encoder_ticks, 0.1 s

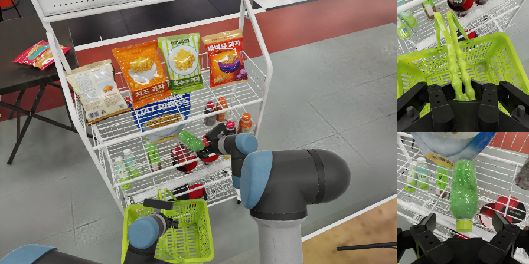R joints -198 -36 93 -183 -62 -33, 806 -258 714, 64 28 -72, 40 -92 0, 85. L joints -217 -51 122 -189 -86 -6, 563 5 701, 41 -23 -88, -50 -86 0, 0. Camera 160 24 1656, 60 -23 -77, -37 -93 -1
-210,1638,3105,-30,1341,1670,85,-425,1463,3442,-102,1065,1975,0

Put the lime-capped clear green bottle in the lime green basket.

-193,1657,3058,22,1313,1674,85,-425,1463,3442,-102,1065,1975,0
